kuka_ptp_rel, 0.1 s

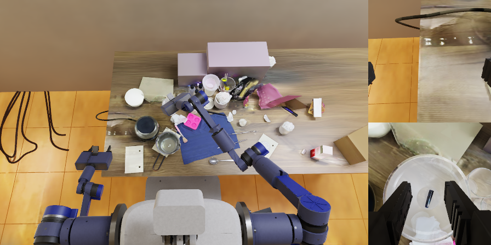R joints -51 103 56 -72 10 76 4, 611 54 144, 47 32 -82, 57 -82 1, 25. L joints 108 89 -75 -128 16 61 -13, 371 418 111, 77 -1 -64, -2 -100 -1, 82. Camera 57 -12 1310, 35 0 -94, -2 -100 0

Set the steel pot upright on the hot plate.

R: PTP_REL {A1 0.33, A2 -0.09, A3 -0.01, A4 -0.07, A5 -0.01, A6 0.16, A7 -0.02}
R: GRIP(18.9)
